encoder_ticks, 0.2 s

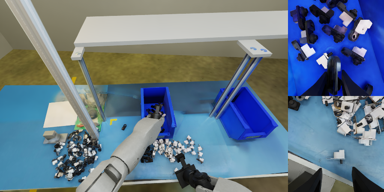R joints -2 -48 55 109 -59 -35 -34, 358 -130 79, 43 20 -88, 43 -90 0, 42. L joints 28 4 -42 -54 45 41 -27, 679 -21 60, 48 -8 -87, -20 -98 -1, 21. Torso joints -30. Base. Camera 158 61 909, 66 0 -75, 0 -100 0
2028,1506,2678,3294,1376,1652,1663,42,2365,2091,1567,1432,2557,2519,1745,21,-30,0,0,2048

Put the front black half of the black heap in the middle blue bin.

2022,1505,2687,3294,1368,1658,1656,43,2372,2090,1544,1451,2568,2503,1753,9,-30,0,0,2048
